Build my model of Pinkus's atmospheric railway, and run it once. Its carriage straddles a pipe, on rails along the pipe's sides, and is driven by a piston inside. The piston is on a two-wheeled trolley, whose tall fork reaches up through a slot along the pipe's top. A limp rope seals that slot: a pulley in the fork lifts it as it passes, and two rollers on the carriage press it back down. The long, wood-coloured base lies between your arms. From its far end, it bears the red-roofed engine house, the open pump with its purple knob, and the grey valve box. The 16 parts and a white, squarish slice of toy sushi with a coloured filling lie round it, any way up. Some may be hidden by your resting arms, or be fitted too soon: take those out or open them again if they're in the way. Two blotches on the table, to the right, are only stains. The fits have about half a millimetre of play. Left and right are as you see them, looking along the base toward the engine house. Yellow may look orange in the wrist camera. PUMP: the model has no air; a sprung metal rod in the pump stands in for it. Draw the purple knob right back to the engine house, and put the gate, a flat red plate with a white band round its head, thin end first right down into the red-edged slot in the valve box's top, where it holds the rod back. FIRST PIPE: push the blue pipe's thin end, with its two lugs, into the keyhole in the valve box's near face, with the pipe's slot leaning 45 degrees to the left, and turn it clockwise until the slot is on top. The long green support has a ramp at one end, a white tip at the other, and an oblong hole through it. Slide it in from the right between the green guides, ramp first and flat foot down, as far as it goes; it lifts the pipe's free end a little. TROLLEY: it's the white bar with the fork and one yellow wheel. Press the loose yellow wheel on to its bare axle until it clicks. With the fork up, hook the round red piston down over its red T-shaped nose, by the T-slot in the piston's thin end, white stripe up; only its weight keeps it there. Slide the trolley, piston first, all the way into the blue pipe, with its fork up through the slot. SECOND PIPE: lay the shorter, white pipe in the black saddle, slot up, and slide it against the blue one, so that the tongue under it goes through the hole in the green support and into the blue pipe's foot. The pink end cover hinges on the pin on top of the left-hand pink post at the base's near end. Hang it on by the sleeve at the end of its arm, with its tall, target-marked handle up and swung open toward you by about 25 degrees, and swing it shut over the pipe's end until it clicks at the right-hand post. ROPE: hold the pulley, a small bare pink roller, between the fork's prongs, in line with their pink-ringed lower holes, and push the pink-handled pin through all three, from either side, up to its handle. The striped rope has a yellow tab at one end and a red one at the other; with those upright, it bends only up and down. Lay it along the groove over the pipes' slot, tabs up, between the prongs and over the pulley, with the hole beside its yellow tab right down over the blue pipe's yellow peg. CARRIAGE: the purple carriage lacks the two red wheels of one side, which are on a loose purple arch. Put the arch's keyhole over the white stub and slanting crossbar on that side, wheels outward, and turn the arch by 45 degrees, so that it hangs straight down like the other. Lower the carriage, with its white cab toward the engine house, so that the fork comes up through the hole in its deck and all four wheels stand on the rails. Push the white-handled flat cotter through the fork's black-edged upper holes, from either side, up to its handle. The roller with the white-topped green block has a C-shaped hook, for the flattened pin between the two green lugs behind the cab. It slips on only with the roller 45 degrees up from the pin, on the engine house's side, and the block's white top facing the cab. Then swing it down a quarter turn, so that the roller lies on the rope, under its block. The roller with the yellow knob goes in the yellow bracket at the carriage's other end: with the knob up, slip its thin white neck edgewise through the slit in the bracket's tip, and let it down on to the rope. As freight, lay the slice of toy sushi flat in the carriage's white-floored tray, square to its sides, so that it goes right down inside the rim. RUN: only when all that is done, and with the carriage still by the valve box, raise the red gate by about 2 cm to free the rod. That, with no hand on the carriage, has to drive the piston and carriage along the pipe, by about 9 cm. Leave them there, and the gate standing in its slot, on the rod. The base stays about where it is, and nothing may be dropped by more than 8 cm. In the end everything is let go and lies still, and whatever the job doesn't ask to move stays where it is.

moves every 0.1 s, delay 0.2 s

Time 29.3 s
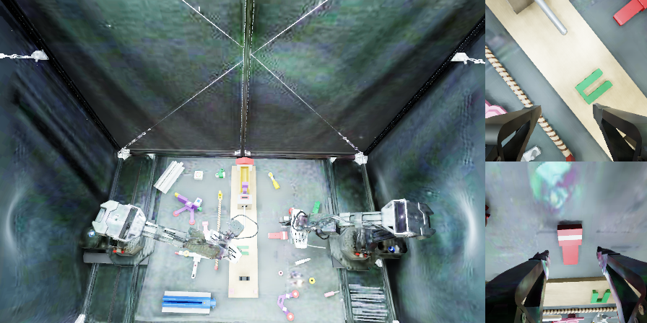C563 R553791311477597501499501400049 L492787299525594524423504563061

R500505499
R498508500
R499511499
R499510499
R498509499500500499500
R499509499
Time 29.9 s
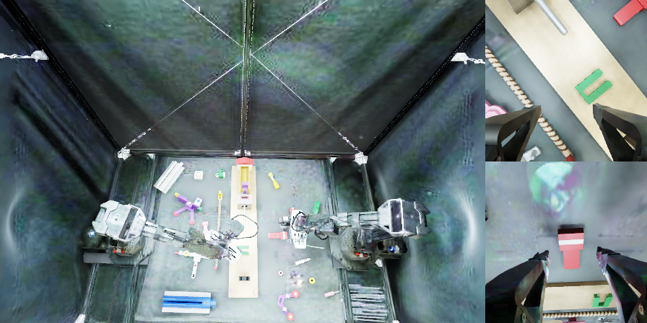C563 R553794312478597501499501400049 L492787299525594524423504563061

R499506499
R498504499
R498505499
R498505499
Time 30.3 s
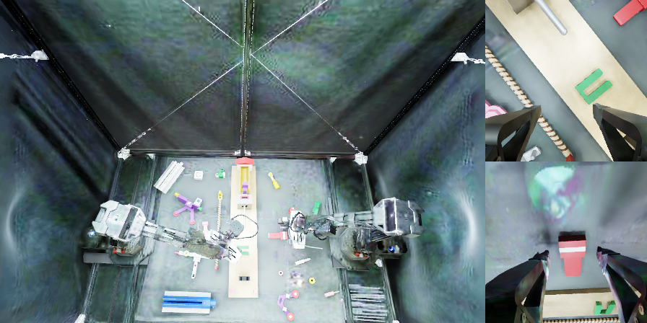C563 R553797312479598501499501400049 L492787299525594524423504563061

R499505498
R499505498
R500505498
R499505498
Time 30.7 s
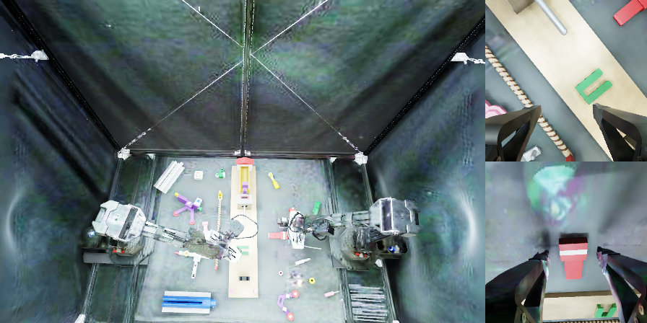C563 R553799312479598501499501400049 L492787299525594524423504563061

R499504498
R499505498
R499505498
R499505498
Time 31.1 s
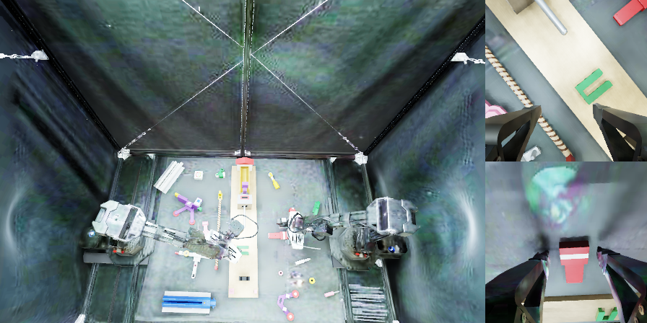C563 R552800312479598502499501400049 L492787299525594524423504563061

R498505498
R498504498
R499502498
R499500498
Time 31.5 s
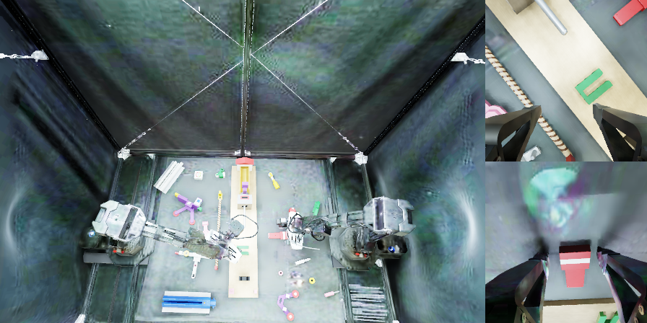C563 R552802312479598501498501400049 L492787299525594524423504563061

R499500498
R499500498
R499499498
R499499498
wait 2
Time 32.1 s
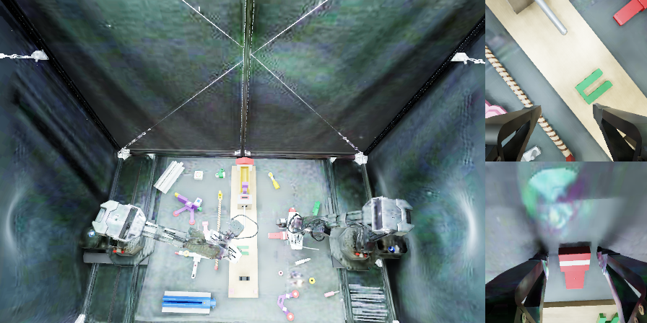C563 R552803312479598501499501400049 L492787299525594524423504563061

hold
hold
R500500500500500500460
R500500500500500500460
R500500500500500500464
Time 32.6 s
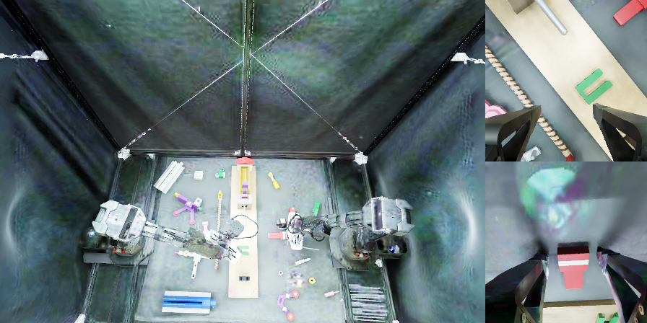C563 R552803312479598501499501400043 L492787299525594524423504563061

R499499500500500500470
R500500500500500500470
R500500500500500500470
hold
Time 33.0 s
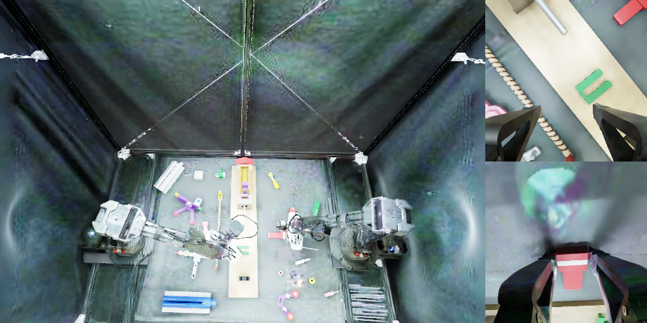C563 R552803312479598501499501400031 L492787299525594524423504563061

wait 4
R500496500 L497499495500500500483
R500491500 L493498490500500500483
R499488500 L491497487500500500490
R498487501501500499490 L489495486
R497487501 L489494487
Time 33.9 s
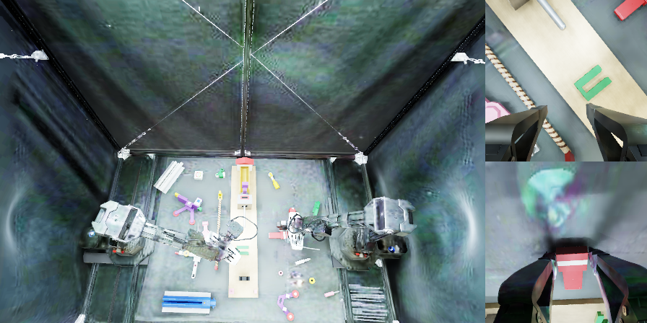C563 R552801311479598501499501400031 L491787296525594524423504563045

R496487501 L489494487
R496487501501499500490 L489495487
R496488501 L491495489
R495490502502499499490 L491495490
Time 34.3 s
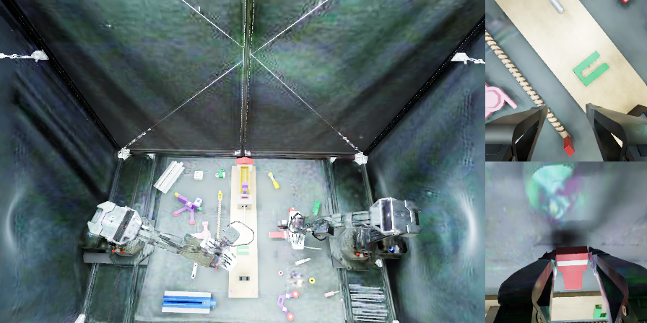C563 R553797311481598502500502400031 L488786291525594524423504563045

R494491502503498498490 L490495490
R494492503503497498490 L489495488
R494493503503497498490 L488496487
R493492503504497498490 L488496487
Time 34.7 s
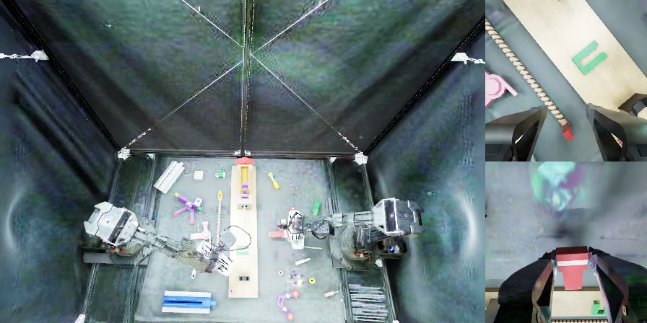C563 R552795312483598503502504400031 L485785287525594524423504563045

R493492502504497497490 L489496487
R494493502504497497490 L489495488
R494494502503497497490 L490496490
R494495503503497497490 L491496490
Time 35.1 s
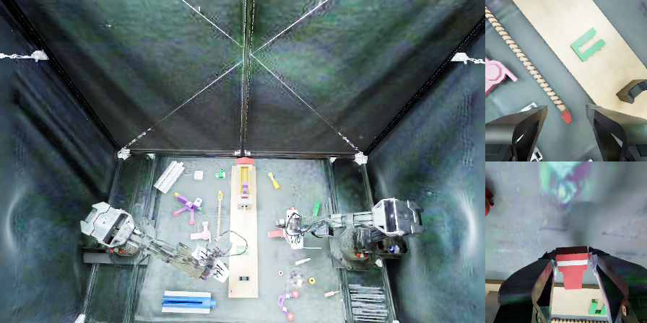C563 R551792312486599507507508401031 L481784282525594524423505563045

R495496503503497497490 L490496489
R494496503503497497490 L489496488
R494496502503497497490 L489496488
R493495502504497497490 L489496488
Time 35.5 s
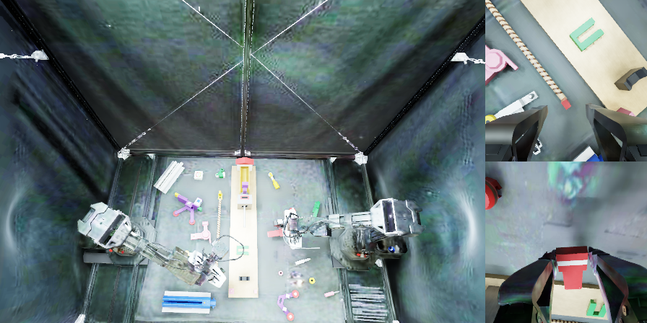C563 R550791313489599509511511401031 L478783278525594524423505563045

R493496503504497497490 L488496488
R494496503504497497490 L488496488
R494496503503498497490 L490496490
R494496502503497497490 L491497490
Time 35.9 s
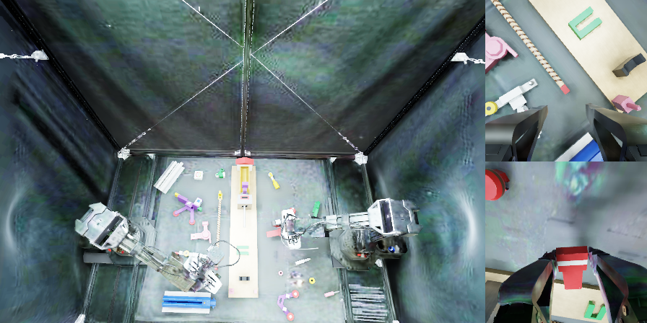C563 R549790313493599513516514402031 L475782273526594524423505563045

R494495503503497497490 L490497490
R494495503504497497490 L489496488
R494495503504496497490 L489496487
R494496503504496497490 L489496487
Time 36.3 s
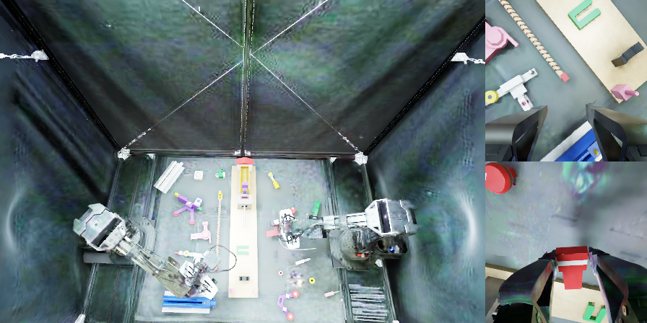C563 R548789314496599516520516403031 L472781269526594524423505563045

R493495503504497497490 L490495487
R493496503504497497490 L490495486
R494495503503497498490 L492495489
R492493504506494495490 L496495492
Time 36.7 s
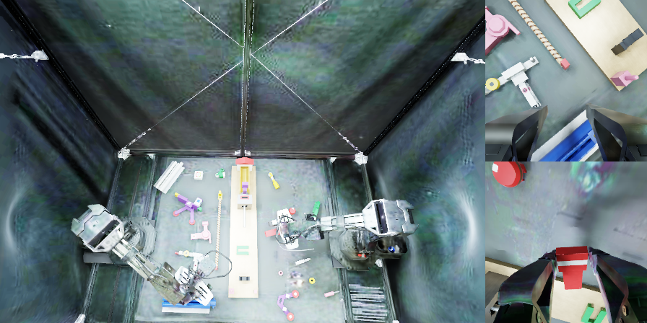C563 R546788314499598520524519405031 L468781265525594525423504564045

R488489506509491492490 L501495496
R489490505508492492490 L502496498
R489489505509491492490 L502496499
R488488507510490491490 L501496499
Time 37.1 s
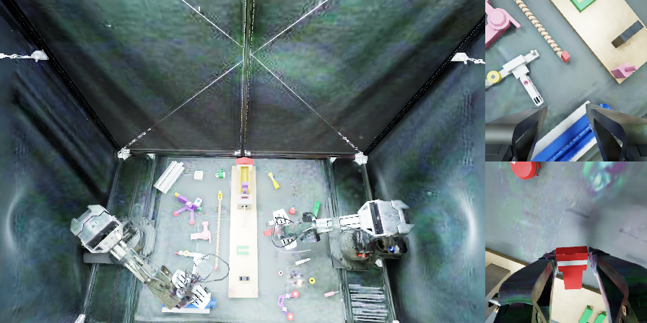C563 R544786315505596526533524409031 L466781263525594525423504564045

R489490505509492493490 L501497499
R489489506509492492490 L502497499
R487488506510490491490 L501498500
R489489506508492492490
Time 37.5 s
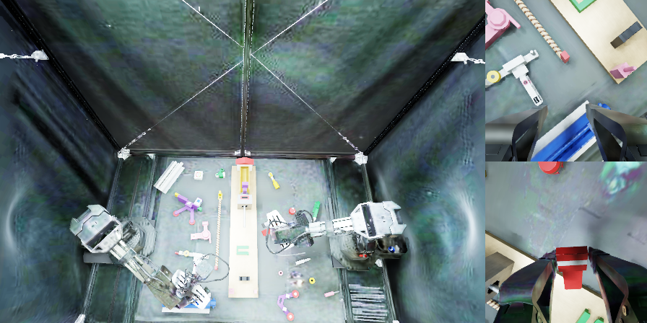C563 R542783317511592537545528415031 L466780263525594524423504564045

R489488506509491492490
R487486507510490492490
R489489505509492493490
R489488506509492493490
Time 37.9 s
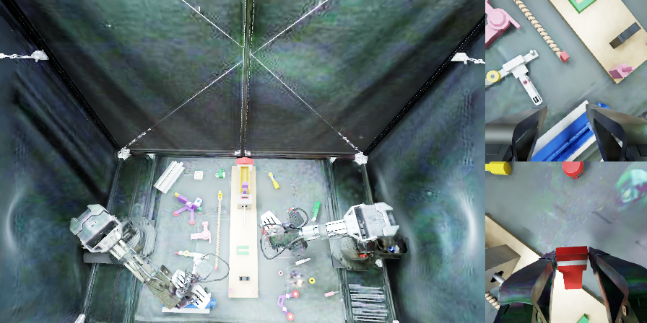C563 R539779318516587547557530424031 L466780262525594524423505563045

R487486507510490492490
R489487506509492493490
R488487505509492493490
R487486506510490492490
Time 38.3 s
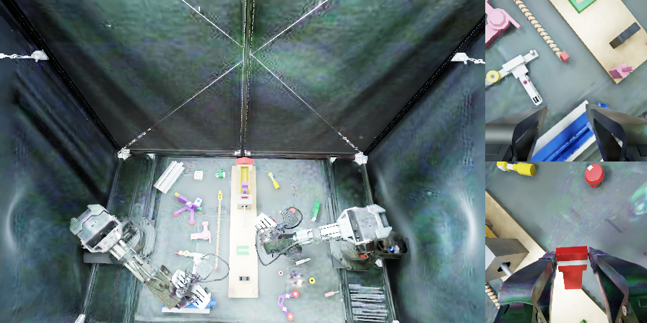C563 R536776320519580557568531434031 L466780262526594524423505563045

R489487506509492493490
R488486506510492493490
R487485506511490492490
R488487505509492494490
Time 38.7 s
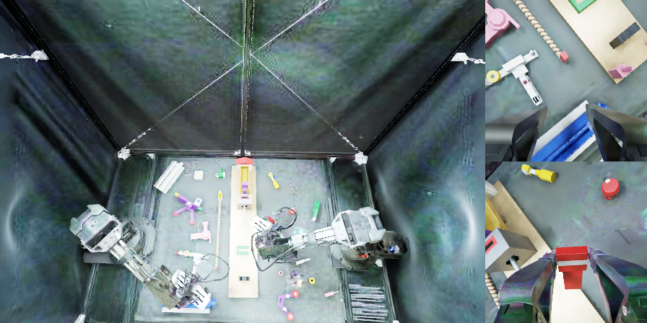C563 R533773321520572567578529445031 L466780262526594524423505563045

R488486505509491493490
R487484506510490492490
R488486505509492494490
R488486505509492494490
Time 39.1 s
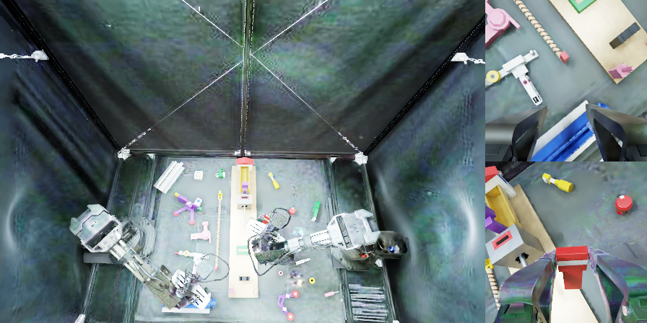C563 R529770323519563576587525457031 L466780262526594524423505563045

R487485506510492494490
R488486506509492494490
R489486504509492494490
R489486504508492495490
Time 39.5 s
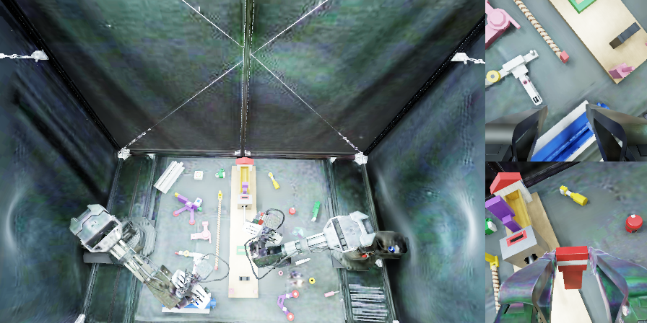C563 R526767324517553583593520468031 L466780262526594524423505563045

R489487504508493495490
R490488504507494496490
R491488503507495497490
R491488503506495497490
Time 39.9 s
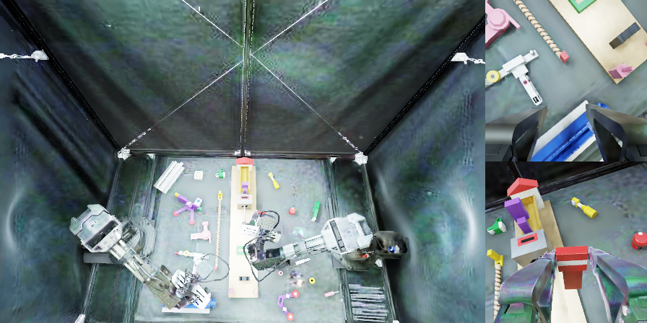C563 R524764326513545588597514479031 L466779262526594524423505563045

R491488502506495497490
R491489503505495498490
R493489502505496499490
R493489502505496499490
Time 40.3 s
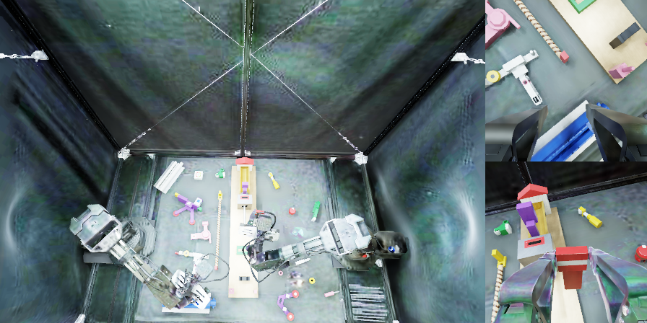C563 R522762327510539592599509485031 L466779262526594524423505563045

R494491501504497499490
R495491502504497499490
R495491503504497499490
R494490503505496498490
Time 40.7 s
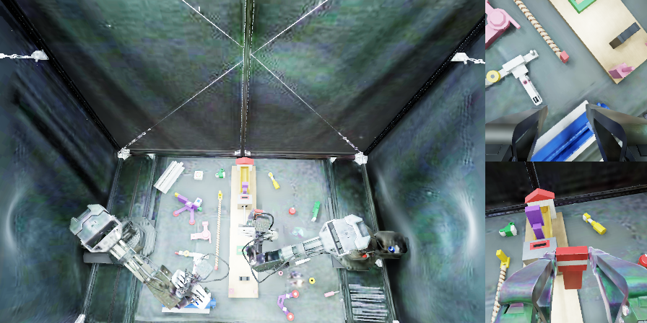C563 R520761327507535593599506490031 L466779262526594524423505563045

R494491502505496498490
R495492502505496497490
R495492502505496497490
R495491503505496498490
